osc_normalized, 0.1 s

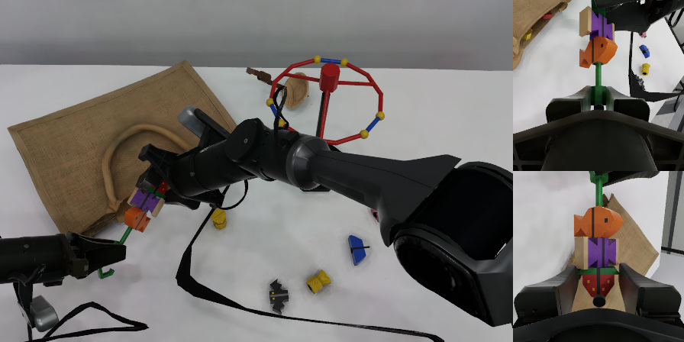R 333 179 133, 13 73 -67, 13 65 75, 43. L 237 235 107, 34 -75 -57, -46 -66 59, 17. Camera 4 1 698, 54 4 -84, 3 -100 -2

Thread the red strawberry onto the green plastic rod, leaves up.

[-0.038, 0.014, -0.009, 0.000, 0.000, 0.000, 0.97, 0.000, 0.000, 0.000, 0.000, 0.000, 0.000, 0.99]
